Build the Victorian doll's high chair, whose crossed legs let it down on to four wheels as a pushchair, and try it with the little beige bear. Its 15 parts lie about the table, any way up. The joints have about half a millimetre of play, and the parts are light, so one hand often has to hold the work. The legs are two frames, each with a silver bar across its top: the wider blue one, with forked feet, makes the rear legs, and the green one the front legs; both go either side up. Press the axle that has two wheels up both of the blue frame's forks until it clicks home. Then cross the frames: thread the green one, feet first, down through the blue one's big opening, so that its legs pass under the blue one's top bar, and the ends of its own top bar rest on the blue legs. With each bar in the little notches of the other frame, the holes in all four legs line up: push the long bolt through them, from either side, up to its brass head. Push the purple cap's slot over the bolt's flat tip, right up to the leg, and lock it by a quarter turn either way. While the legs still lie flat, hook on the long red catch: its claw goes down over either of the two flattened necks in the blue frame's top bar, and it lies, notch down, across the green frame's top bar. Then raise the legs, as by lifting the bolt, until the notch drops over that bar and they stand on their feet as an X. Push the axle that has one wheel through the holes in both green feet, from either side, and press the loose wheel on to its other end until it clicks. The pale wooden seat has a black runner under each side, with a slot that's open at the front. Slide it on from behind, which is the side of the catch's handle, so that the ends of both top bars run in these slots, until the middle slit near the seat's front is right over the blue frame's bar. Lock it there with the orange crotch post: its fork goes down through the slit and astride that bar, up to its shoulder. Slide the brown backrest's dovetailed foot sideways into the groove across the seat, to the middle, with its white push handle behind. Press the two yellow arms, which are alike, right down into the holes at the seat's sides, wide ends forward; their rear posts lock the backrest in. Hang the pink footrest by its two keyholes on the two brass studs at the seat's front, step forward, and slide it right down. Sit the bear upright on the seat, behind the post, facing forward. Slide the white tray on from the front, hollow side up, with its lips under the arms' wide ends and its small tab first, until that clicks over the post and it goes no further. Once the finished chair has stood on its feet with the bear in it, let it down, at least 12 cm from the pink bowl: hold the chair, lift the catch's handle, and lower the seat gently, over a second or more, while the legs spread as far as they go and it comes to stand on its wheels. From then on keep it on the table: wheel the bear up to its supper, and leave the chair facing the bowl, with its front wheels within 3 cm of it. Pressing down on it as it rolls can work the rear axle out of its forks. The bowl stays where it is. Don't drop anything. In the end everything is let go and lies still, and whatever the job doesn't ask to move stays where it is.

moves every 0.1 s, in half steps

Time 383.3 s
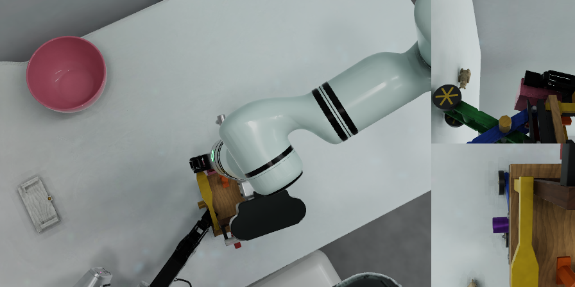C576 R498706294484597519406491468046e555606302 L498702271559499581500400499034e459653188

R496500491 L494504504
R496500491 L494504504
R496500491 L494504504
R496500491 L494504504
R496500491 L494504504
R496500491 L494504504
R498498495 L495504502
R499496497 L495504502
R500498496 L493506501
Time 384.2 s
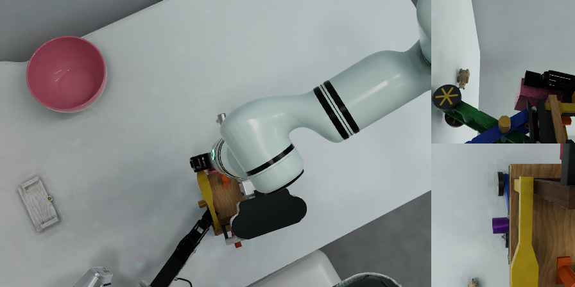C576 R498705294484597519406491468046e555605302 L498701271559499581500400498034e459653188

R498500495 L493506501
L492506503
L492506503
L492506503
L492506503
L492506503
L492506503
L492506503
L492506503
L492506503
L492506503
L492506503
R497500496 L492506503
R497502496501502503490 L492506503
